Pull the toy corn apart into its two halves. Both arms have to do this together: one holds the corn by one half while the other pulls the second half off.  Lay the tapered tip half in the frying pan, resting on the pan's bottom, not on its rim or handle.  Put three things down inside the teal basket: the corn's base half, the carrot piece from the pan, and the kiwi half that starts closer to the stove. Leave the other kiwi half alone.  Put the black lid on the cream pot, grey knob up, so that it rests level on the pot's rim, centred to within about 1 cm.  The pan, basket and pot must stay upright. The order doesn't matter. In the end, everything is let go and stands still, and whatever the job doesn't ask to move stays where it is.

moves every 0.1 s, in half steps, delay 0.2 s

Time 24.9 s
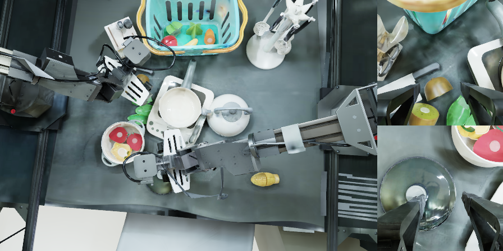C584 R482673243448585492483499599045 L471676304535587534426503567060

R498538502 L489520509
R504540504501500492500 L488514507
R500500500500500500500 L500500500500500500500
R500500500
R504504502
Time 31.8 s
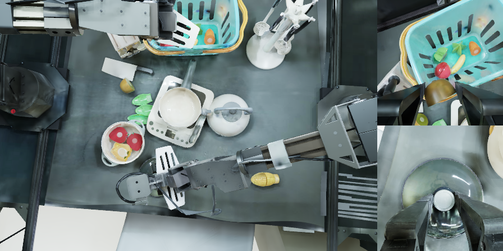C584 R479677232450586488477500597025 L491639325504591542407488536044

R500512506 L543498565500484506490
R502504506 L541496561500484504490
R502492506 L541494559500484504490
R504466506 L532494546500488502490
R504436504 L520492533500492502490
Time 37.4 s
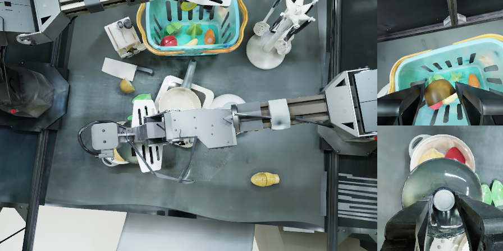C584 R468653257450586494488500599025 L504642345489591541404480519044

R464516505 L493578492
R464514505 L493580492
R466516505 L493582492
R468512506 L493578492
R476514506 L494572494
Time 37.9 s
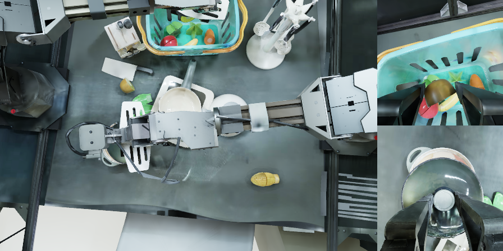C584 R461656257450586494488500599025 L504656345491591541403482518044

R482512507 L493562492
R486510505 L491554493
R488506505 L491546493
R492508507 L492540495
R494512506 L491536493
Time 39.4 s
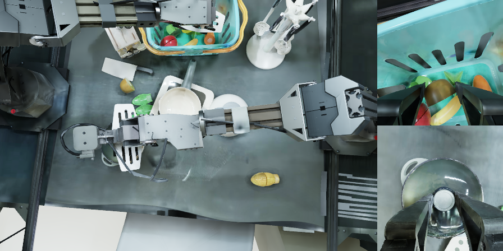C584 R455662258449586494488500599025 L504669345492590542403483518044

R502506506 L489524491
R502508506 L487526491498500506490
R502506504 L489524491
R502506504 L487524491498498506490
R502506504 L487524491
R502506504 L487524491496498504490
R502504504 L489524491496498506490
R502504502 L489524491498500506490
L487524491496498506490
R502504502 L489524491496498506490
L487524491496498506490
R502504502 L489524491
R502504502 L489524491
L489524493
L489524493
L489524493
L489524491
L489524493
L489526491496498504490
L489524493
R502502502500502500516 L487524493498498506514
R502502500500502500516 L489524491498500506511
R502500500500502500513 L487524491496498506508
R501496492 L489522491
R501498492 L489520493
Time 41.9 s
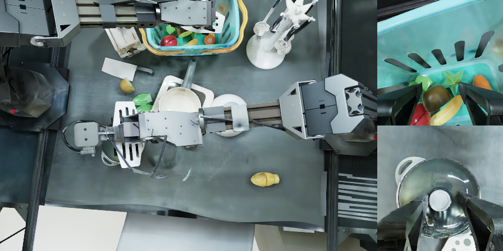C584 R455663259450586495489500599038 L504670345492590542403483518054

R501498490 L491520493
R501494492 L489520493
R503484492 L491500493
R507472491 L491480493
R525452490500498502521 L493446492502506504500
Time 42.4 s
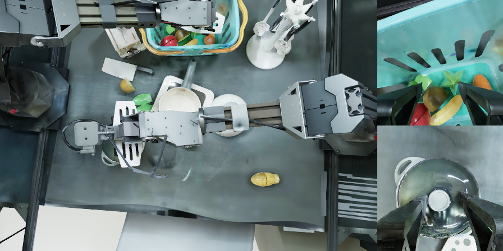C584 R455663260450586495490500599039 L504670344491591542403482518054

R539432487500498504520 L497414492504514502500
R555430480500500506512 L501404492508522501500
R566434471501500510500 L505412486512528501500
R560450465501498510500 L505434482510526501500
R561462463499498508500 L504446480510524501500
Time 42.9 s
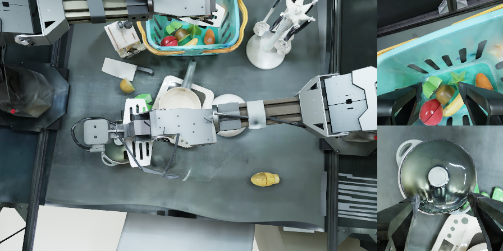C584 R464659260452588496491500600059 L502657345491589545406478525054

R569470463499498508500 L498454478510526503500
R576472464501498508500 L494458478510528505500
R548474472501498508500 L497472480506520504500
R548476470501498508500 L494484472506518504508
R560480471500500506500 L489486465508522505508
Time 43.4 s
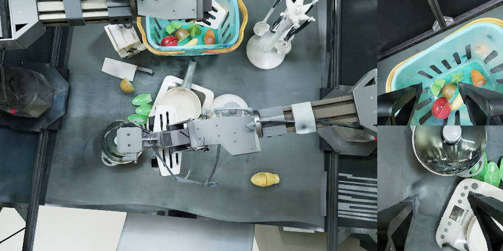C584 R480656255450587496492500600059 L503645342500585553412474541054

R574478466500498506500 L489484457510528505505
R550478470500498506500 L493490464508522503500
R550482470500498506500 L491496461508522503500
R562488471 L485502455508524505500
R574486468500498506500 L482500445510528505500
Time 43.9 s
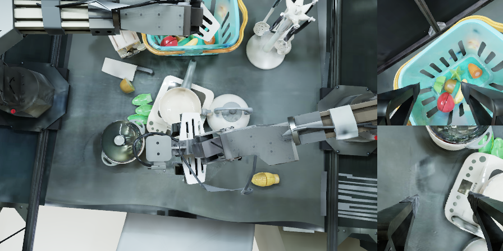C584 R493655252449586497494500600059 L502641337506582558420470552061

R550486470500496506500 L489502457508520503500
R550488472500496506500 L487506457508520505500
R562492475 L483506455509522507500
R574490468 L482502443510528505500
R550492474 L487506457506522506500
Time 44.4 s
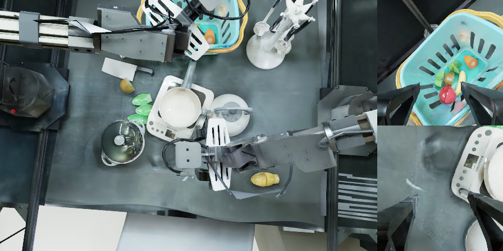C584 R506654248447585498495500600059 L499639329514578561429464561061

R550492472500496504500 L485508459506520506500
R562496475 L481510455511522507500
R576496468500498504500 L480506445513528507500
R552496472 L487508455508522505500
R552498476 L485508459508520505500
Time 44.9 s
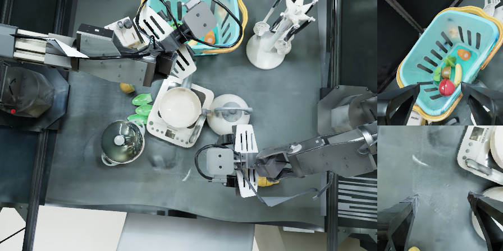C584 R521653245446584498497500600059 L496638320523574563441459569061

R562500477502498502500 L483510457509522507500
R578500472 L480508445511528507500
R552500474 L485510457508520505500
R553504480504496502500 L485510459508520505500
R565506481502500502500 L483512455511524507500
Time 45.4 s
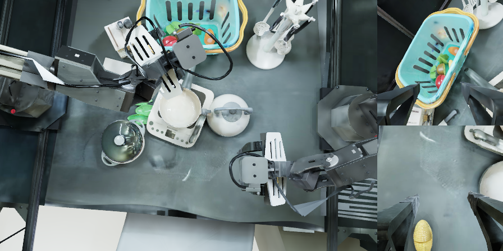C584 R534653240445583498497501600059 L493637311532570564454453575061

R578506472 L480510445513528509500
R553506478504496502500 L485512459509520507500
R551512482504496502500 L483512459509520507500
R561520483 L479512455511524507500
R570522477504496502500 L480510445513528507500
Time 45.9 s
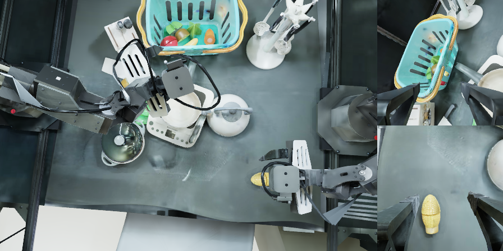C584 R547653237444583498499501600059 L491636302540567562467447578061

R568528475506496502500 L477510432515534509500
R563532479506496502500 L475510428517538509500
R541524487506496502500 L478512449513528509500
R525516492504496502500 L480512453511524507500
R514512495 L481512457513522507500
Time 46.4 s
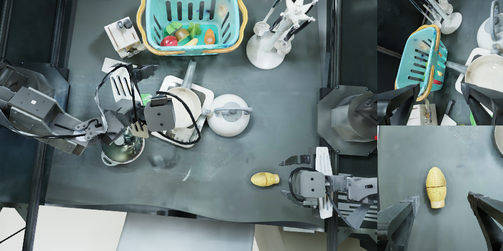C584 R561658233443582499500502600059 L487634290552563558486440578061

R512512495504496502500 L481514455513522507500
R510510493504496500500 L483514465508518505500
R508508495506496500500 L486514475508514505500
R504508498506496500500 L488514479508512505500
R502508498 L488516477509512507500
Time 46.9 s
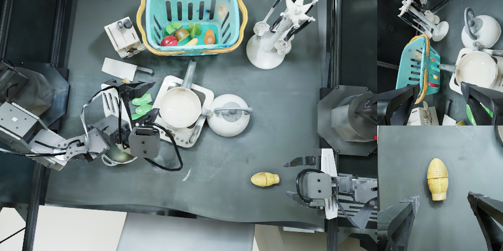C584 R564659232442582499500502600059 L485633282559561553498435576061

R502506496 L486516479506512506500
R502506498 L487518481506510506500
R502506496 L491516485506508506500
R502506496 L491516487506506506500
R502506496 L489516487506508506500
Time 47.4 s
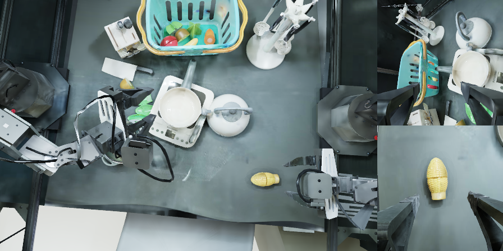C584 R564659232442582499500501600059 L483633279562560551504433574061

R502506496 L491516489506506506500
R502506496 L493516492504504504500
R502506496 L494518496
R502506496 L494518496504502504500
R502506496 L494520498502502506500
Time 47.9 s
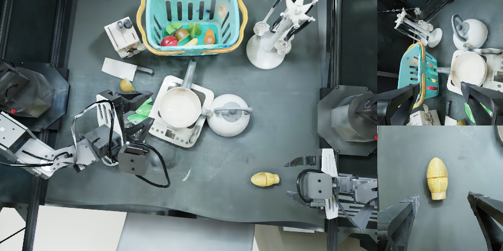C584 R564659232442582499500501600059 L483633277564559550507432573061

R502506496 L494520496
R500504498 L492520499
L492520499
L494520498
L494520498
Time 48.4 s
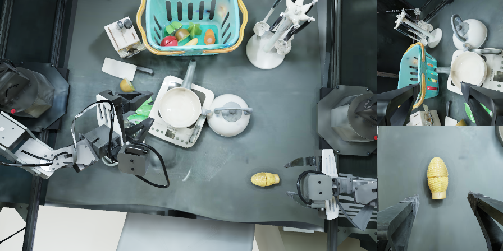C584 R565660232442582499499500600059 L483633277564559549508432572061

L494520498
L494520498
L494518498
L494520498
L494520498
L494518498
R500498496 L494518498
L494520498
L494518498
L494520498
L494520498
L494520498
L494520498
L494518498
L494516498
L496514496
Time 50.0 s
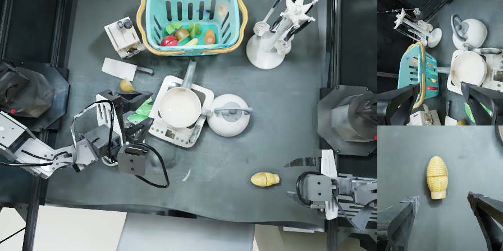C584 R565660232443582500498499600059 L483633277564559549508431572061

L496514496
L498512496
R494510498 L498512496
R492524499 L498512496
R484546499498498500500 L498512496
R480564503500496500500 L498512496
R481570509 L498510498
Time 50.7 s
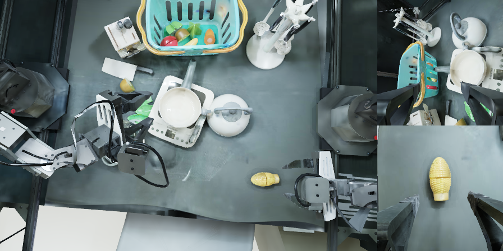C584 R564662230442581499498500600059 L482634277563560549508431572061

R485566509 L498508498
R489556511 L496508498
R491548515 L498506498
R495538514 L498506498
R499532516 L498508498
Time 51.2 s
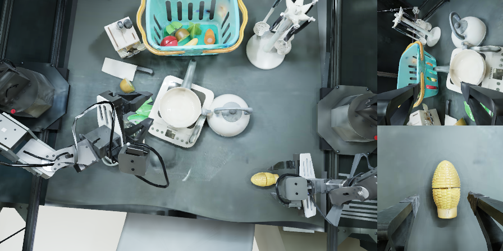C584 R559674229441581497497501600059 L482634277563560550509431572061

R501524516 L498506498
R501518516 L498506498
R503512516 L498506498
R503508516 L498506498
R505506516502502498460 L498506498
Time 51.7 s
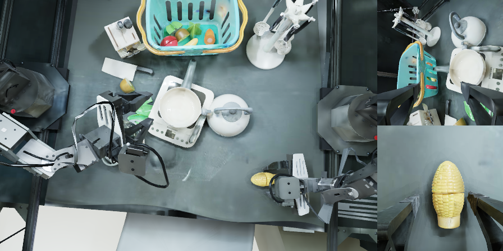C584 R557679229441581497495501600059 L482634277563560549509431572061

R505506516502502498460 L500504500
R505506516502502498460
R505506518502502498466
R505506518504502498467
R505506518502504498467
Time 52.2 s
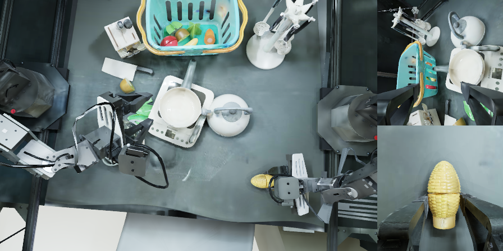C584 R557679229441581496495501600034 L482635276563560549509431572061

R505490516
R505474516
R498448520
R489426519
R487434515496508500490
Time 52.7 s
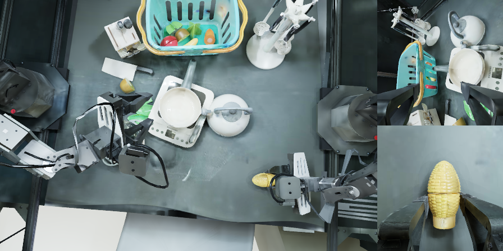C584 R558677230442582497494499600033 L482635276563560550510431572061

R478438524494510500490
R468440532494508500490
R463440535494510500490
R457444539494510500490
R453444540494508500490
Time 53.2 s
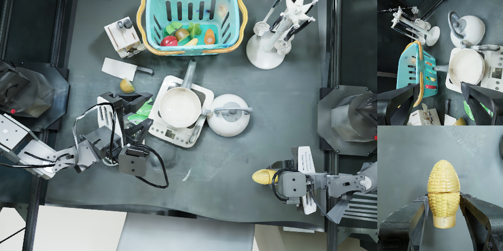C584 R554663234442582498495499600033 L482635276563560550510431572061

R449442546494510500490
R466458529492508503490
R466460529492508503490
R458456533494506502490
R447450546494508502490
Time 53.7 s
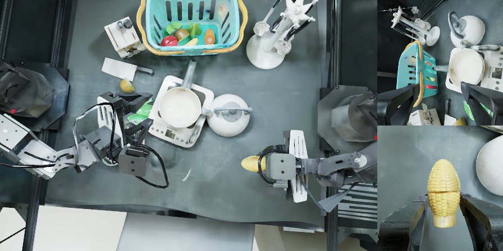C584 R545654242443582499500501600033 L482635276563560550510431572061

R446456556492510503490 L506504502
R444462558492510503490 L514506503
R446472558492508503490 L519506507
R446480560492508503490 L531506510
R447488564492508503490 L543506513
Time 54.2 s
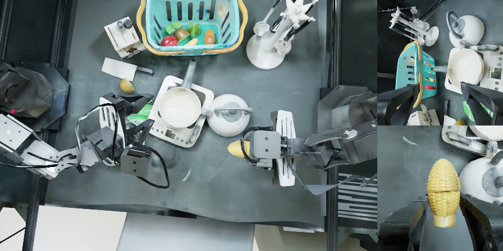C584 R535646253443582500503502600033 L483636276563560549510431571061

R445492568492510503490 L551506512
R445492568494510502490 L555506512
R447490564494508504490 L551504510
R454490556494508504490 L545502511
R465492543494506504490 L535498509
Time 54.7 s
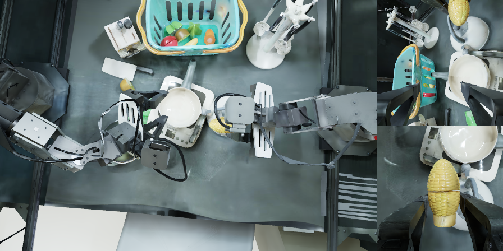C584 R524645267444583500506505600033 L491640279562561550510431572061

R469492536494506504490 L531494506
R472490530496504504490 L528494504
R474488530496504504490 L526494502
R480490526496504504490 L522494504
R484490521496504504490 L518492505
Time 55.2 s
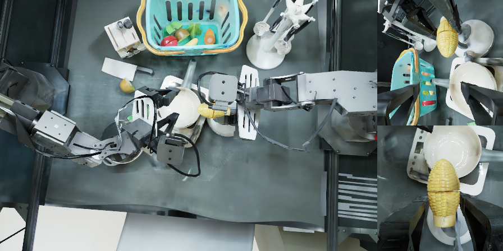C584 R517645275443582499509507599033 L497642281562561550510431572061

R485490519498504504490 L516490503
R485490519 L516490503
R485488519 L518490503
R487488519 L518490503
R489490515 L512488503
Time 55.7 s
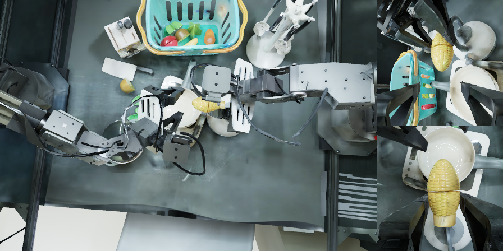C584 R515645278443582499509507599033 L500643282562561550510431572061

R493488511498504504490 L510488501
R494488506 L508486501
R494490504 L508486501
R494490504 L508488499
R496490504 L508486499
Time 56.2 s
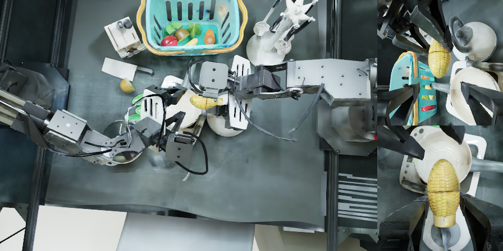C584 R514645280443582500510507599033 L501643282562561550510431572061

R496490506 L508488499
R496488504 L508488501
R496490504 L508486501
R496488504 L506486500
R496488504 L506486500
R496490504 L508486501
R498490504 L508486501
R498492502 L506486500
R500494500 L506488502
R500494500 L506488502
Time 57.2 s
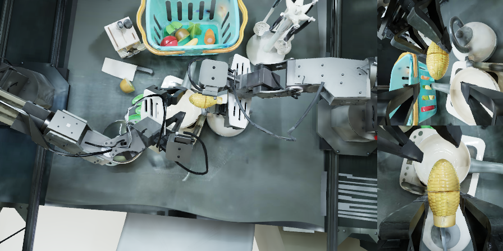C584 R513645280442582500511508599033 L501643282562561550510431572061

R500494500 L506488502
R500494500 L506486500
R500494500 L506488502
R502496500 L506488502
R502496500 L506486502
L506486502
L506486502
R502496500 L506488500
R502496500 L506486502
L504488502
L504488500
L504488500
L512490501
L516494503
L529502506
L537508509
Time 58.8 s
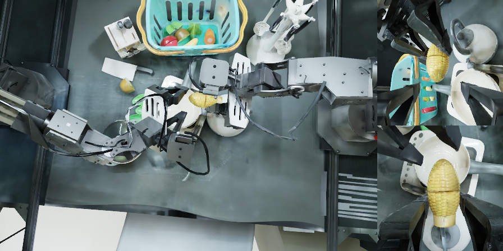C584 R513644280442581500511508599033 L502642282563560550510431572061

L537508507
L535506505
L524504504
L518504503
L510500501
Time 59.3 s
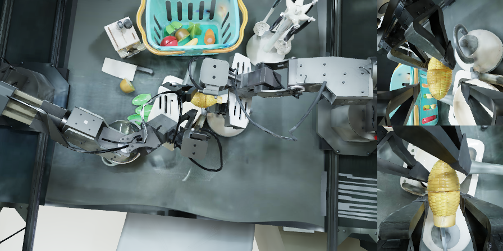C584 R513644280442581500511508599033 L509643283562560550509431572061

L506500500
L502500500502500498460
L502498500500500498460
L502500498500500500460
L500500498500500500466
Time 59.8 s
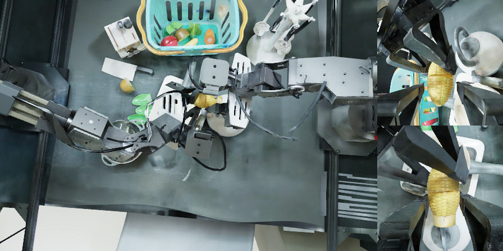C584 R513644281442581500511508599033 L510643284563560550509431571041

L500502500500500500466
L502502498500500500467
L496502498
L490500501
L478502502
L466502503
R499498510498506498490 L458502503
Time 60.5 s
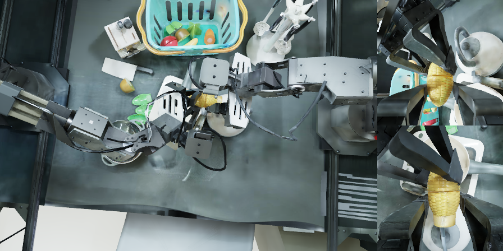C584 R513644281442581500511508599033 L510643284563559550509430571034

R497494516498512496490 L458500501
R491486539495524492490 L462506501
R482480555495532490490 L466512499
R481480568495538488490 L472520498494502500490
R481480570495538486490 L476524496490502501490
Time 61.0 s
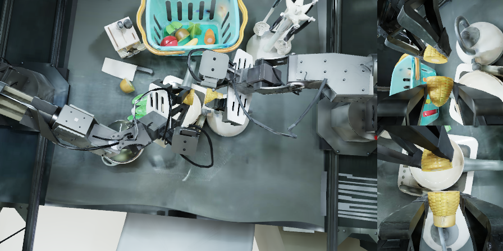C584 R513642284444583503521510597033 L503644285562560550509430571034

R481478568495538486490 L483524493480500501490
R481480570497538486490 L485526493470500504490
R485486569497538488490 L489526493462498505490
R487490571495538488490 L492524495458498507490
R489496573495540486490 L494526496456498507490
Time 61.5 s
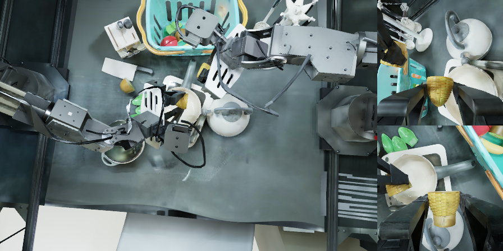C584 R510638298456589514550511586033 L500649283562566541510441580034

R494500577495540486490 L496526494456498507490
R496504575497540486490 L496526494456498505490
R496504577497540488490 L497526492456498505490
R496502577497540488490 L499528492456498505490
R498502574495538488490 L500526494456498505490
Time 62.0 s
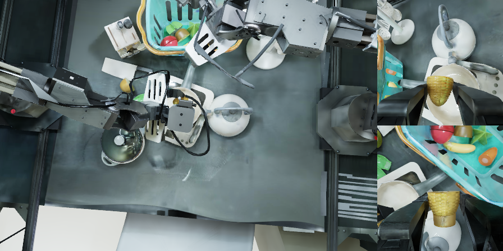C584 R509638313471593521574509566033 L500654282558579519512469594034

R498500550497524492490 L498518496470498504490
R497498544500522494490 L498516496476496502490
R495498540500522494490 L496516494480498503490
R497500540498520494490 L496516494482498503490
R499498536500516496490 L496516498486498503490
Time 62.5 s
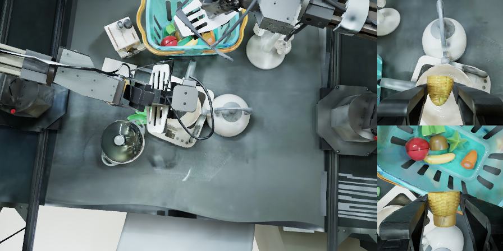C584 R508639325483596523588504548033 L501657281556583500512492599034

R499496534500514496490 L496514496490498503490
R498496526500512496490 L496512496494498502490
R498496524500512498490 L496514498
R498494524502512498490 L496512500496500502490
R499496520502510498490 L496512498
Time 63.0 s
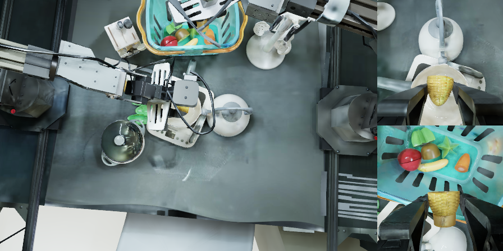C584 R508640330489597522593502538033 L501658281555583494511500599034

R499496520502510498490 L496510500
R499496520500508498490 L496510498
R499496520500506500490 L496508500
R499494514 L496508500
R499494508 L496510500
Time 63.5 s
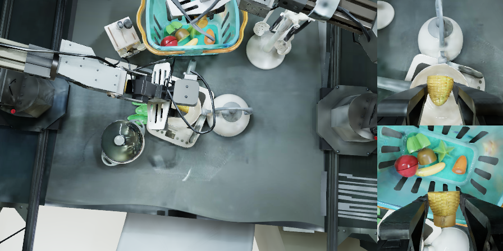C584 R508640333493597522595500532033 L501658281555583493511501599034

R498494506 L496510498
R498494506 L496510498
R496494506 L496510500
R498494506 L496510500
R498498506 L496510500
R500496506 L496510500
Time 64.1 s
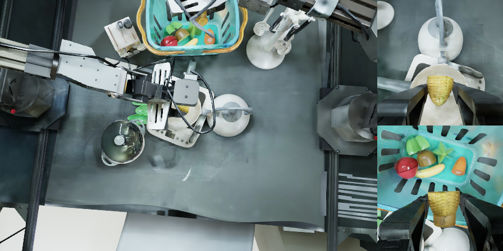C584 R508640334492597522595500531033 L501658281555583493511501599034

R500496506 L496508500
R500496506 L496508500
R500496506 L498504500
R500496506
R498496506
R500498506 L498504498
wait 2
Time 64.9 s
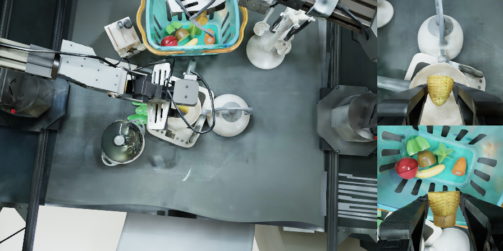C584 R508640334492597522595500531033 L501659281555583493511501599034

hold
R500498504
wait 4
R506512500500506496490 L498506500
R514524499499510492490 L500510500
R526548496497518484490 L500520498
R538570495492522479490 L500526498
R533562491493518481490 L500520498
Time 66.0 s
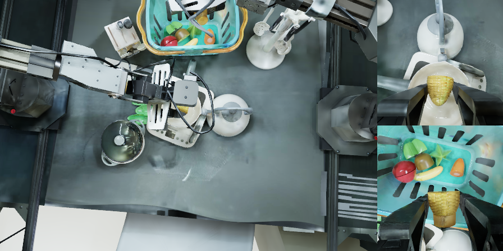C584 R509641336495597523597499526033 L500661281555583493511501599034

R536564493493518481490 L500522500
R540570495494520478490 L500524500
R534562493495516480490 L500520498
R530564494495514482490 L500518498
R527572492495512484490 L500518500
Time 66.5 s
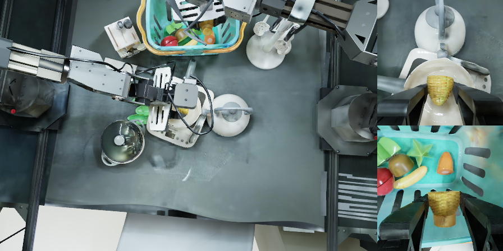C584 R515655335511598518599487511033 L501666281555583493511501599034

R524576494495508488490 L500514500
R518570497498504494490 L500510500
R512554495 L500504500
R510540493
R510526495 L498502500498500500515
